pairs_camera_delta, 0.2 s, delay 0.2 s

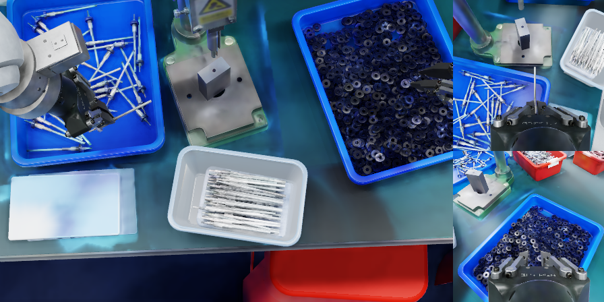R 282 -105 990, -51 -12 85, 61 -75 26, 22. L -163 -45 959, 32 17 93, 34 90 -28, 6. Camera 1015, 0 -30 -95

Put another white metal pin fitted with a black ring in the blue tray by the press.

R: position x=+10 y=-3 z=+21 rotation rx=+0.0 ry=+1.7 rz=+0.9 grip=-1 | L: position x=-32 y=-34 z=+24 rotation rx=-1.5 ry=-3.7 rz=+2.1 grip=-6
